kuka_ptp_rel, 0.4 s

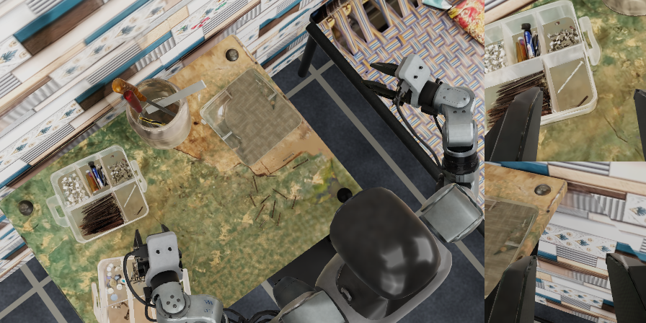R joints -14 -24 -43 -39 5 64 66, 278 -240 180, 85 39 -36, 40 -92 -5, 31. L joints -13 45 38 -38 2 67 -65, 280 275 179, 82 -22 -53, -40 -88 -25, 42. Camera 129 188 1258, 14 -11 -98, -59 -81 1

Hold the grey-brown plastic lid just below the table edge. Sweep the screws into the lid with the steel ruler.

R: PTP_REL {A1 -4.77, A2 1.35, A3 9.84, A4 1.89, A5 -4.02, A6 3.03, A7 -8.32}
R: GRIP(29.8)
L: PTP_REL {A1 -6.33, A2 -3.00, A3 -15.78, A4 -3.12, A5 5.54, A6 -0.46, A7 13.73}
L: GRIP(40.8)
